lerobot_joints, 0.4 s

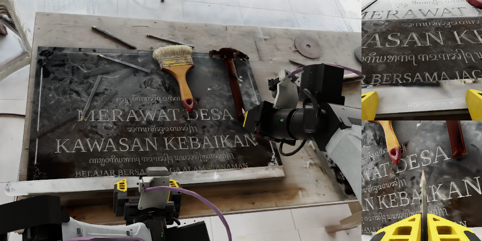R joints -3 84 65 -42 -16 8, 359 -280 150, 47 26 -84, -3 -95 -31, 6. L joints -76 128 77 -23 -63 -72, 246 -68 31, 90 9 -43, 10 -99 0, 84. Camera 2 7 719, 51 -19 -84, -1 -98 22
{"right_j1.pos": -2.8, "right_j2.pos": 84.3, "right_j3.pos": 64.9, "right_j4.pos": -41.8, "right_j5.pos": -16.4, "right_j6.pos": 7.8, "right_grip.pos": 6, "left_j1.pos": -76.1, "left_j2.pos": 127.6, "left_j3.pos": 77.1, "left_j4.pos": -22.5, "left_j5.pos": -63.3, "left_j6.pos": -71.6, "left_grip.pos": 89}

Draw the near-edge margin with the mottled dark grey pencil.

{"right_j1.pos": 6.9, "right_j2.pos": 88.5, "right_j3.pos": 74.0, "right_j4.pos": -46.8, "right_j5.pos": -15.8, "right_j6.pos": 24.3, "right_grip.pos": 0, "left_j1.pos": -76.1, "left_j2.pos": 127.6, "left_j3.pos": 77.1, "left_j4.pos": -22.5, "left_j5.pos": -63.3, "left_j6.pos": -71.5, "left_grip.pos": 90}
